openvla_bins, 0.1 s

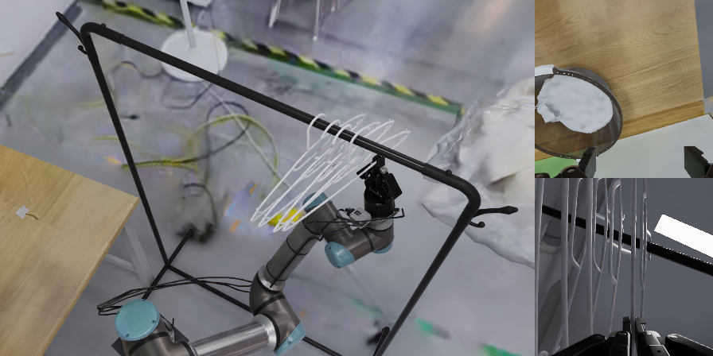R 265 -41 1338, -14 -70 -70, 63 48 -61, 7. L -1048 462 1160, -38 22 90, -64 63 -43, 87. Camera 1671, 1 -54 -84

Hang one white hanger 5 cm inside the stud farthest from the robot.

140 133 126 128 121 117 0 128 128 128 128 128 128 255
